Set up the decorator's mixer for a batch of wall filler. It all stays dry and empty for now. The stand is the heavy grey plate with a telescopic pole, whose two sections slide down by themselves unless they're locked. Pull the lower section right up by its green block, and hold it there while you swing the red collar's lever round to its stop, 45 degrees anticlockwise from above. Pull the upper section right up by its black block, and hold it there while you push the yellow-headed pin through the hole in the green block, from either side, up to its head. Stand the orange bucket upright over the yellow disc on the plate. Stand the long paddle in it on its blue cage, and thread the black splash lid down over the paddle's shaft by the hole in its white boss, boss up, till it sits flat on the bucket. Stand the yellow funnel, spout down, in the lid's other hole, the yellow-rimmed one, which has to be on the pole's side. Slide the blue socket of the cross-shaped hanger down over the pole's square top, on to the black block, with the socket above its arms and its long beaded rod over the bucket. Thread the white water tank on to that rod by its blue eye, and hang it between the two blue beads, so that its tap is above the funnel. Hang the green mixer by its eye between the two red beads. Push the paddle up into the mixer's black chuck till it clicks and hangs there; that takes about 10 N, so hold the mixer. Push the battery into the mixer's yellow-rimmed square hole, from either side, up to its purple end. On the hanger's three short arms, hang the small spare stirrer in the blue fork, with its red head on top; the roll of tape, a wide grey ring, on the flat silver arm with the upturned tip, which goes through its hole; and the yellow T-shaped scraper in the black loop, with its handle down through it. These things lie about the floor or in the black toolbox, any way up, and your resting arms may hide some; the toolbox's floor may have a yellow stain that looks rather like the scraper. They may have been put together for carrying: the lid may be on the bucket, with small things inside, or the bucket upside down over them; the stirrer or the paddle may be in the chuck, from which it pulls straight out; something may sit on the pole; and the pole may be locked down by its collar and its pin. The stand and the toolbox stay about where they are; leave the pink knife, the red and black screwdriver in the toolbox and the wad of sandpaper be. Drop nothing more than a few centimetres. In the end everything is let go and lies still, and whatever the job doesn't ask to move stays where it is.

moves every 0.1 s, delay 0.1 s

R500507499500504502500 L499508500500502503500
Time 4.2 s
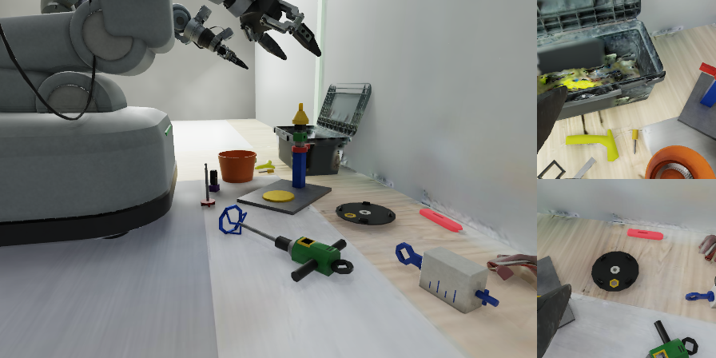C516 R518489399570560539548501412102e374438365 L484484561583556496495500400102e339442527

R500514498500507504500 L499517499500505506500
R500523499501511507500e503506502 L498530499501508510484
R501530498501514509500e505510501 L497539499501510513484e509486554
R499538500502516511493 L495549498501512517466e517482568
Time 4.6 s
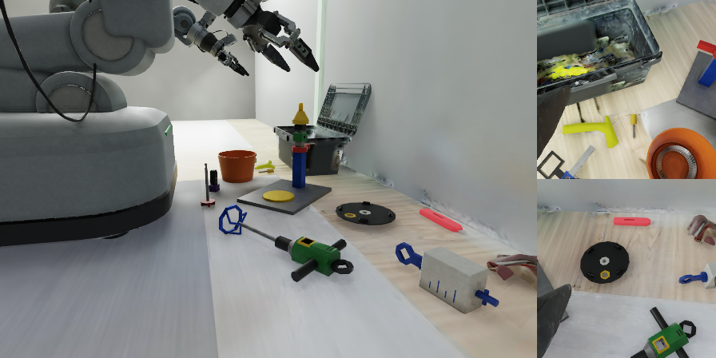C516 R518496397570566529535504407102e375440366 L483492560576564490487500401094e342441538

R499542500503519512493 L492558498501513520475
R500546500503521512490e525511479 L493561498501514520463
R499549500501520513493e533512472 L495561498501515519475e547485569
R497552499501520515491 L495561498501514519478e556483567
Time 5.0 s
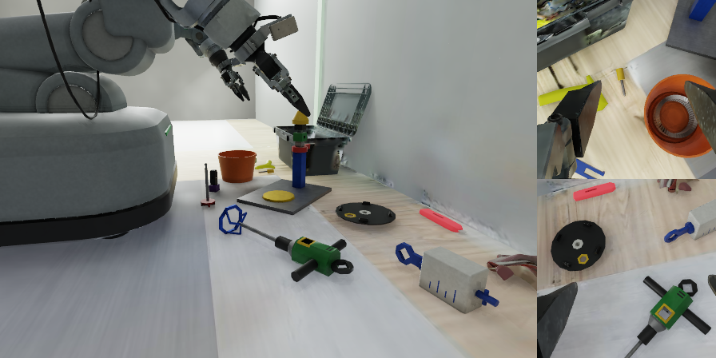C516 R518514394563577511505510401093e381448365 L481514559553582478468496405053e354436564

R499551499502521514494 L494563499502514520489
R502551499502521513492e532541519 L495557498501512518494
R502552499502521513495e533541526 L497549498501511516500
R503552497502521513500 L499537498501508512500e550499523
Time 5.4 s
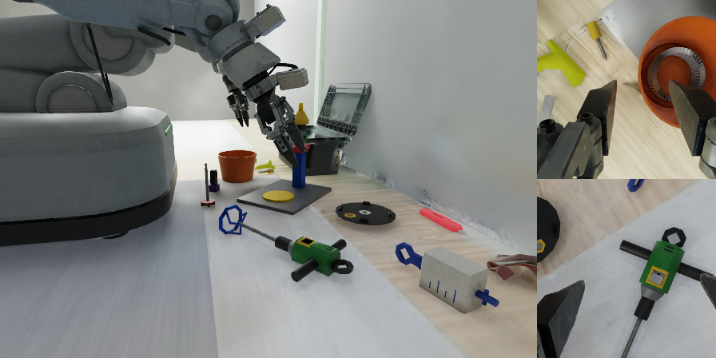C516 R516535392547588495472509405084e394461369 L480538557526593472453487413037e376432585

R503552497502522514500 L499528500501506509500
R504547496501520512500e538529526 L499515500501504504500
R505541497502517510500e538519511 L499505501
R503532495500512509500
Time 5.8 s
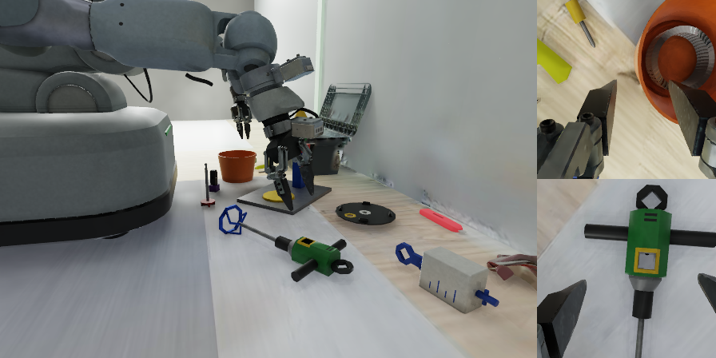C516 R517554390527595486443504418083e407475382 L480547556514595472448483416037e390432591

R502524498500510507500 Le507492506
R502513501501505503500e514502495 Le507492506
R501504500e506497487 L500501502
R499500497
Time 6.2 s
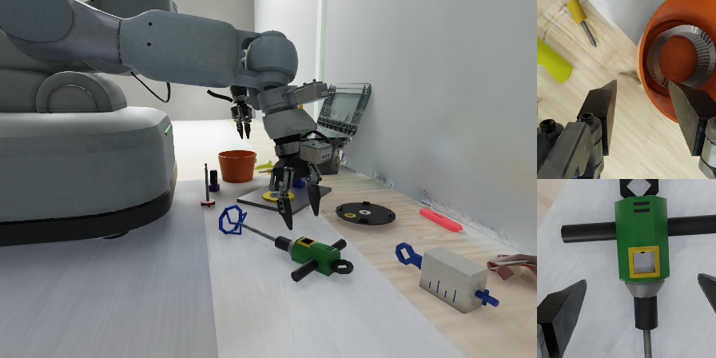C516 R518562390518597484434500425083e415478384 L480547557514595472448483417037e392430592

R498501501
hold
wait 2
L502513495500498501500
L503525491500496501500
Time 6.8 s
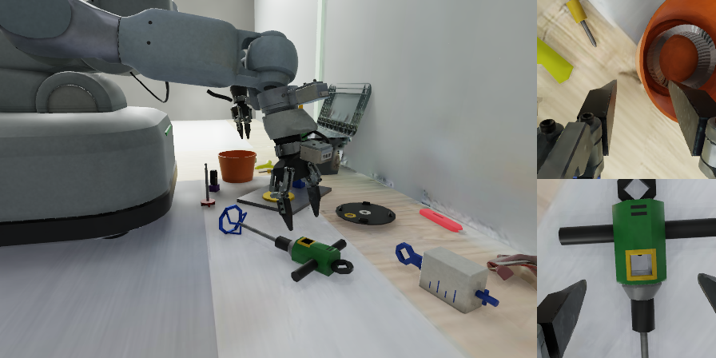C516 R517562389518597484435500424083e415478382 L480548557514595472448483416037e392431592

L502530489500497501492
L503529492501499501492
L503522495500499500493e511511497
L502516497e510503501
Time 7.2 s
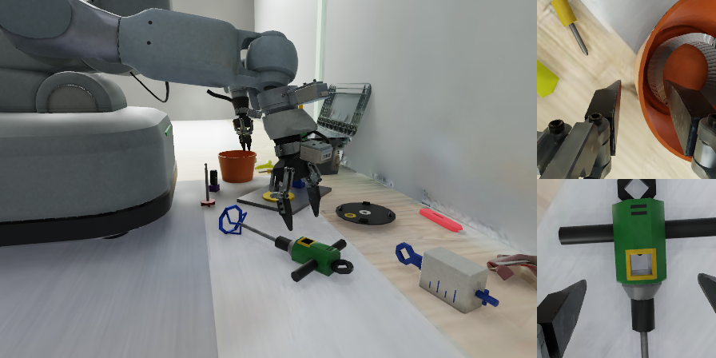C516 R517562389518597484435500424083e415478382 L482559552514595472451483415030e394441588

L500508502501500501471
L500502501501500501472
L500500500500500500482
hold
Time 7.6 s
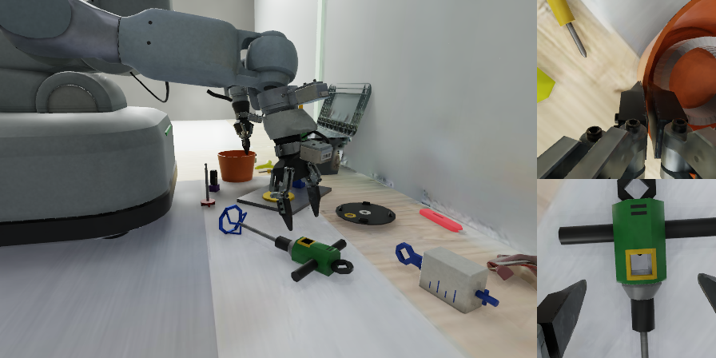C516 R517562389518597484435500424083e415478382 L482562552514595473451483414004e396441588

hold
hold
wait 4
L499487499
L499475500
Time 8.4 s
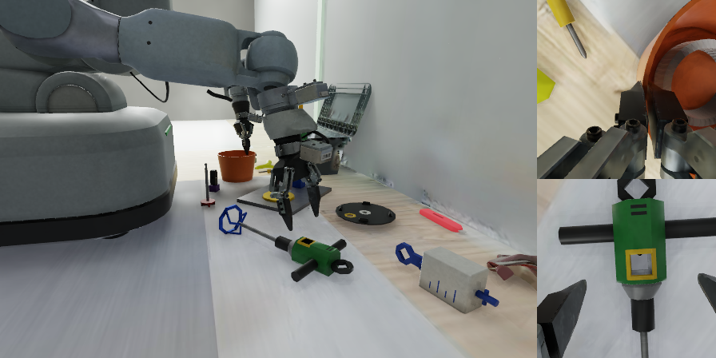C516 R517562389518597484435500424083e415478382 L481561552514595473451482415004e396440589

L507467493501495499497
L510466485501490498497
L509473472501487499497
L511479464500483499497
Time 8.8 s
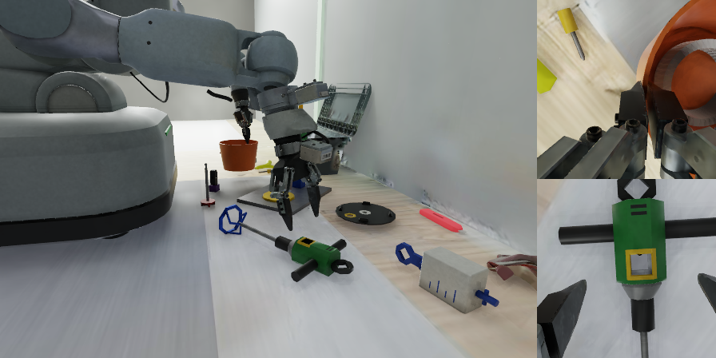C516 R517562389518597484435500424083e415478382 L483550549518595475463483409004e398430594

L514484456500480498497
L517488453500477498497
L517495443498476498497
L519499442498475497497e511550473
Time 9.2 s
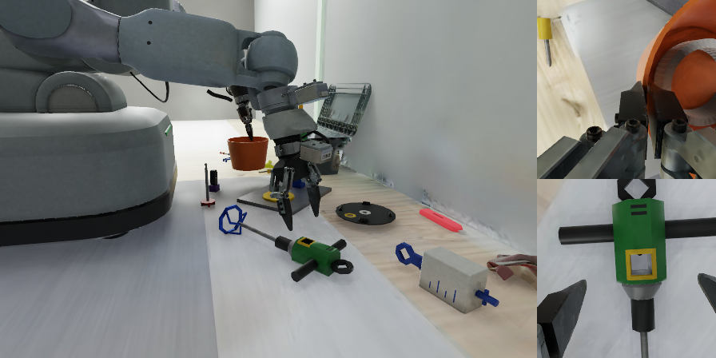C516 R517562389518597484435500424083e415478382 L488545532526595483494484401004e401437590

L519504439498474498497e516556464
L518508438499475498497
L517509441499477498497
L512511447499479500497
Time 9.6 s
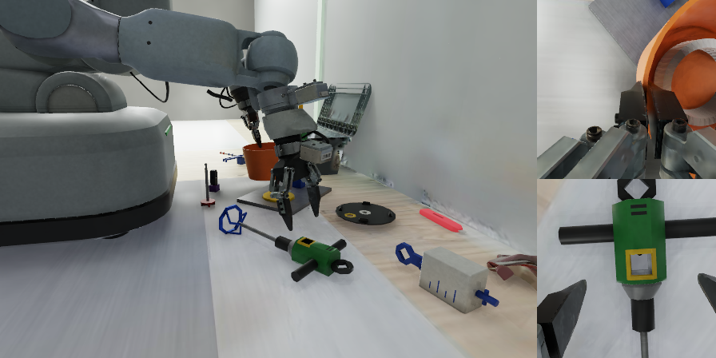C516 R517562389518597484435500424083e415478382 L495548509534594493531482407004e405460575

L510510461499484500497
L507507471499489499497
L503504488501494500497e499513478
L501501495e498506489
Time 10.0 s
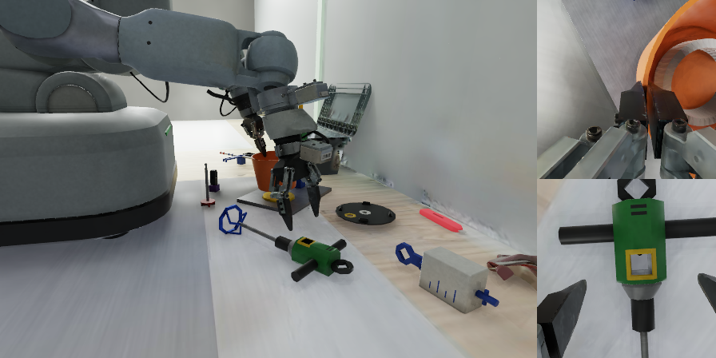C516 R517562389518597484435500424083e415478382 L498551494535594500550481415004e408473558

L502500502
L504499503
L503498501
L503498501
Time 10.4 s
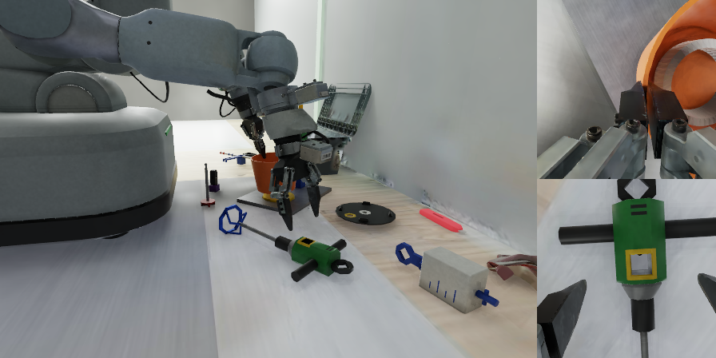C516 R517562389518597484435500424083e415478382 L498552494534594500551482416004e408475555

L503498501
L503498501
L503498501
L503498501
L502498500
L502498500
L502498500
L502499500
L502499500
L501499500
L501499500
L502499500
L502499500
hold
hold
L501499500
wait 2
L502508498499500500497
L504516496497501500497
L502517499
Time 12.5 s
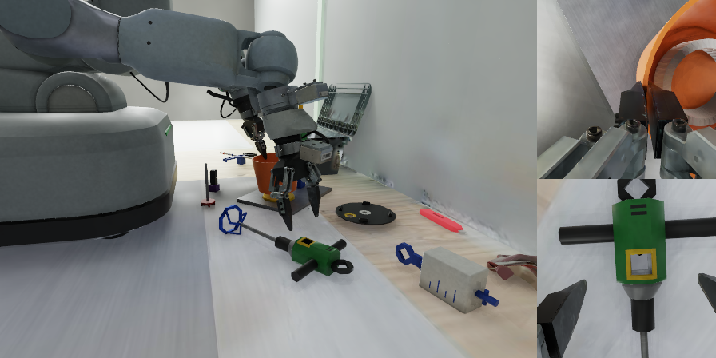C516 R517562389518597484435500424083e415478382 L499553493535594499550480416004e408475555

L500514502
L500508501
L499503499
hold
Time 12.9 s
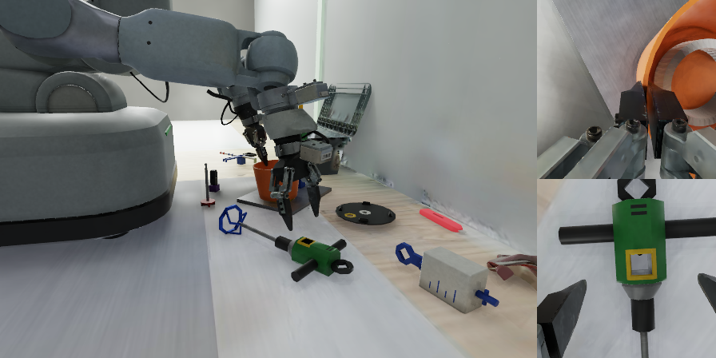C516 R517562389518597484435500424083e415478382 L500558493534594498550480416004e408475555

hold
hold
L500500499500500500519
L500500500500500500519
L499500500500500500515
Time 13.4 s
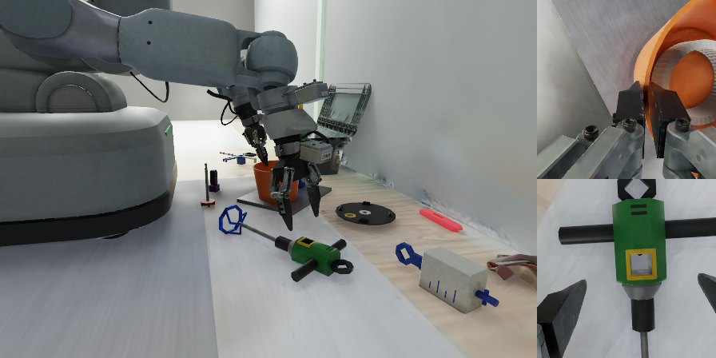C516 R517562389518597484435500424083e415478382 L500558493534594498550480416012e408475555

L499501500500500500505
L499501501
L498502501
L498502501
L498502501
L498502501
L494491502
L490480502
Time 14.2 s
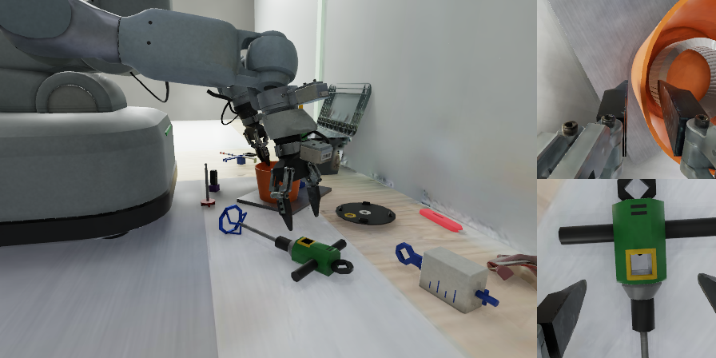C516 R517562389518597484435500424083e415478382 L500557493535594498550479416021e408475555

L493478497502504503500
L499481494504507506500
L509490491505511508500
L513499489506513509500
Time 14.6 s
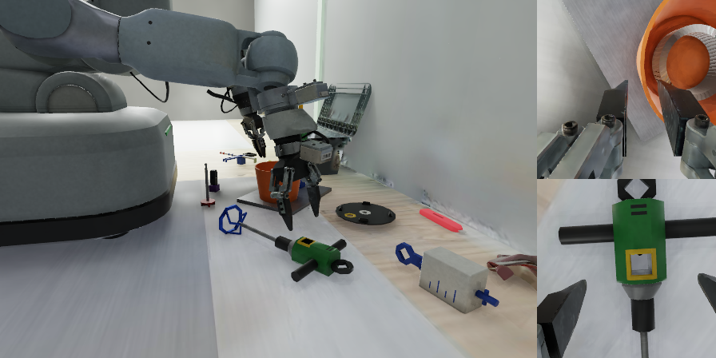C516 R517562389518597484435500424083e415478382 L497550492528596499545486412021e412475554

L515505492508513510500
L514506492508513510500
L514506493508513510500e563487499
L513507493508514511500e583469513
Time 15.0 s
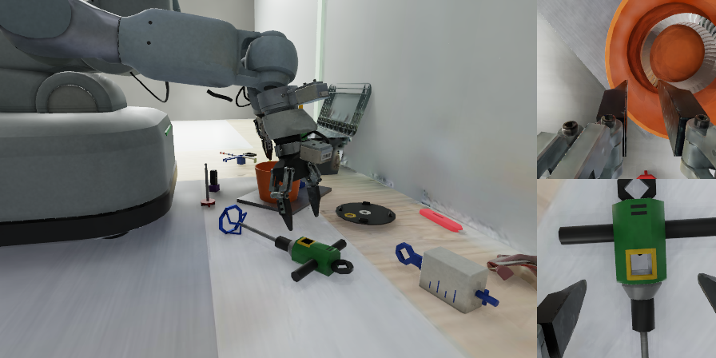C516 R517562389518597484435500424083e415478382 L502551486514599504528500404021e429476547

L517505499509513508500
L517504501509512507500
L509504498506509506500e546476494
L510502502505506503500e534480495
